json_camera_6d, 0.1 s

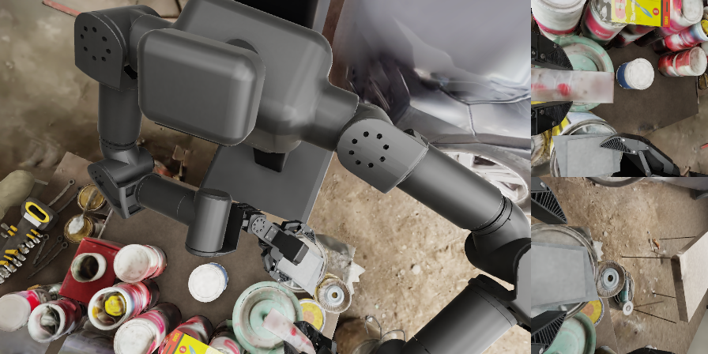R 101 232 794, 59 55 59, -57 80 -17, 108. L 68 379 708, -44 -8 89, 53 -83 19, 45. Camera 1069, 0 -22 -97
{"right": {"position": [0.101, 0.232, 0.794], "rotation": [0.573, 0.234, -0.786, -0.568, 0.804, -0.175], "gripper": 0.108}, "left": {"position": [0.068, 0.379, 0.708], "rotation": [-0.728, -0.552, -0.406, 0.526, -0.830, 0.185], "gripper": 0.045}}

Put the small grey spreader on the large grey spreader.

{"right": {"position": [0.100, 0.234, 0.782], "rotation": [0.571, 0.222, -0.791, -0.569, 0.801, -0.186], "gripper": 0.108}, "left": {"position": [0.068, 0.379, 0.708], "rotation": [-0.729, -0.551, -0.407, 0.524, -0.831, 0.185], "gripper": 0.027}}
